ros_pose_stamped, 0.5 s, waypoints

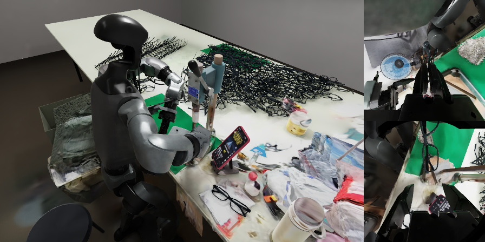R 141 -190 112, 14 47 -87, 86 37 34, 59. L 96 -74 117, -60 -39 -70, 45 56 -69, 3. Camera -157 -570 665, 43 62 -65, 82 -57 0
right_pose: {position: {x: 0.1406, y: -0.1900, z: 0.1124}, orientation: {x: -0.503, y: -0.826, z: -0.246, w: 0.062}}
right_gripper: {position: 0.0588}
left_pose: {position: {x: 0.0960, y: -0.0741, z: 0.1170}, orientation: {x: -0.347, y: -0.855, z: 0.317, w: 0.219}}
left_gripper: {position: 0.0031}

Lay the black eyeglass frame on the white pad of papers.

right_pose: {position: {x: 0.1255, y: -0.1589, z: 0.1271}, orientation: {x: -0.460, y: -0.834, z: -0.288, w: 0.103}}
right_gripper: {position: 0.0597}
left_pose: {position: {x: 0.0960, y: -0.0740, z: 0.1170}, orientation: {x: -0.347, y: -0.855, z: 0.317, w: 0.219}}
left_gripper: {position: 0.0000}
